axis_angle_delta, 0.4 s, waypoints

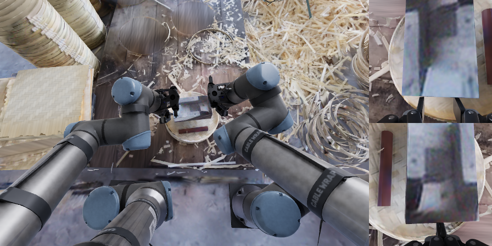R 396 -106 97, 17 31 -94, 97 13 22, 0. L 375 84 95, 25 -26 -93, -97 -13 -22, 40. Camera 69 -12 769, 34 4 -94, 3 -100 -4

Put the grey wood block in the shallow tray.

right position: 0.0 0.1 -3.7; rotation: 0.89 -0.40 0.22 0.3; gripper: 0.0
left position: -0.1 -0.2 -3.8; rotation: -0.96 0.21 -0.18 0.3; gripper: 4.0
